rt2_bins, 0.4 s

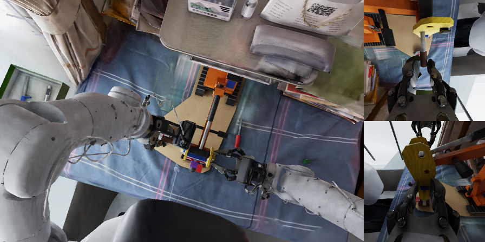R 295 -69 201, 5 99 -9, 100 -5 2, 29. L 307 87 239, -3 -37 -93, -100 6 1, 16. Camera 218 8 1192, 16 4 -99, 27 -96 0

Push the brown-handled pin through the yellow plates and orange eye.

0 128 128 128 128 128 128 196 128 121 128 128 128 128 255
